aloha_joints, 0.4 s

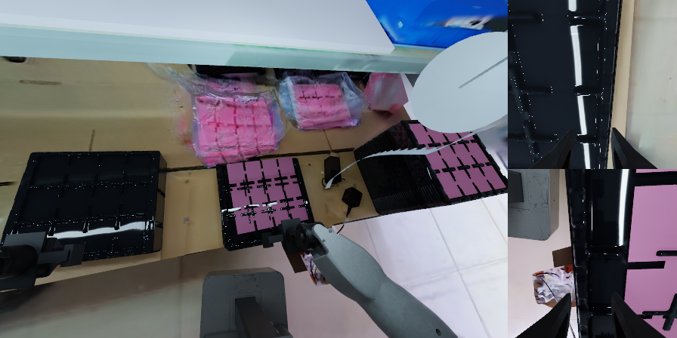R joints -7 -22 46 89 62 -35 75, 394 -59 73, 1 0 -100, 99 12 1, 35. L joints -21 54 2 -90 -36 2 69, 367 569 167, 3 1 -100, -100 -6 -3, 33. Torso joints -65. Base. Camera 389 186 739, 36 -19 -91, -4 -98 19
[-0.362, 0.934, 0.040, -1.570, -0.624, 0.040, 1.210, 0.36, -0.125, -0.386, 0.806, 1.552, 1.078, -0.612, 1.316, 0.38, -0.065, 0.000, 0.000, 0.000]

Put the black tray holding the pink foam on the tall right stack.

[-0.333, 0.934, 0.020, -1.504, -0.621, -0.003, 1.207, 0.38, -0.110, -0.373, 0.786, 1.552, 1.096, -0.604, 1.321, 0.38, -0.065, 0.000, 0.000, 0.000]
